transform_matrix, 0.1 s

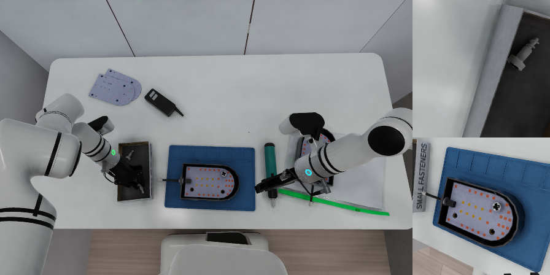R 231 -123 163, -18 46 -87, 24 -83 -50, 22. L 250 234 35, -35 -31 -88, 39 -91 17, 16. Camera 157 -2 852, 28 4 -96, 2 -100 -3
right matrix: 0.954 0.242 -0.179 0.231 0.299 -0.834 0.464 -0.123 -0.037 -0.496 -0.867 0.163; gripper: 0.022
left matrix: 0.855 0.386 -0.346 0.250 0.283 -0.907 -0.313 0.234 -0.434 0.169 -0.885 0.035; gripper: 0.016

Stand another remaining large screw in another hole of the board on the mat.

right matrix: 0.954 0.241 -0.179 0.232 0.298 -0.834 0.465 -0.123 -0.037 -0.497 -0.867 0.163
left matrix: 0.890 0.333 -0.311 0.262 0.227 -0.916 -0.330 0.235 -0.395 0.223 -0.891 0.066; gripper: 0.009
